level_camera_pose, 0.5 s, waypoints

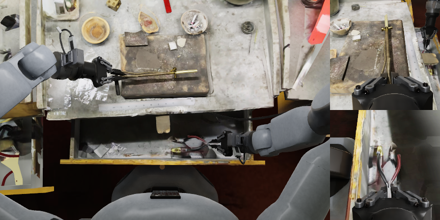R 174 1282 93, -50 86 4, 2 -4 100, 8. L -130 1037 292, 70 71 6, 9 -1 -100, 10. Camera 1112, 0 98 17, 100 0 0
R544821273450586504502496600008 L467759323570571506509499400010

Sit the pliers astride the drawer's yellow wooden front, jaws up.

R549805270444583502484486598000 L466763300565576505466535413000
